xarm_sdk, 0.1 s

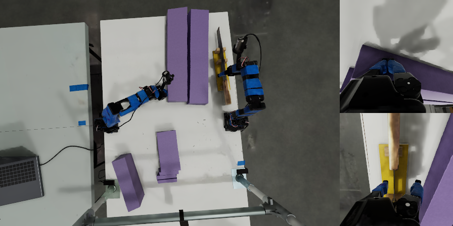R 244 -290 80, 13 1 -99, -10 99 0, 45. L 175 31 32, 25 -46 -85, 87 49 -1, 0. Camera 5 4 717, 7 0 -100, -1 -100 0
right.set_servo_cartesian([243.6, -290.0, 80.0, -180.0, 7.3, -174.2])
right.set_gripper_position(349)
left.set_servo_cartesian([174.5, 30.9, 31.8, -179.2, 31.3, 120.0])
left.set_gripper_position(0)

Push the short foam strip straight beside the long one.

right.set_servo_cartesian([243.7, -289.9, 80.2, -180.0, 7.3, -174.3])
right.set_gripper_position(358)
left.set_servo_cartesian([171.5, 6.3, 32.3, -179.2, 34.5, 118.0])
